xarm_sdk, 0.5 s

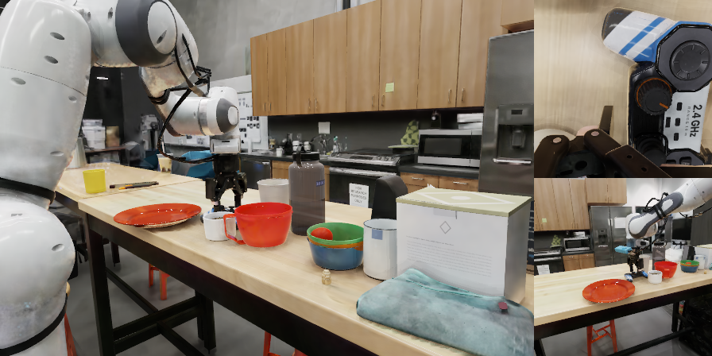R 609 128 39, -3 0 -100, 99 -12 -3, 81. Camera -180 -481 282, 85 51 -15, 51 -86 -4
arm.set_servo_cartesian([609.0, 127.5, 38.6, -178.4, 0.1, 82.8])
arm.set_gripper_position(779)

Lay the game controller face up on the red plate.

arm.set_servo_cartesian([607.3, 127.4, 20.1, -179.5, -0.1, 82.8])
arm.set_gripper_position(784)
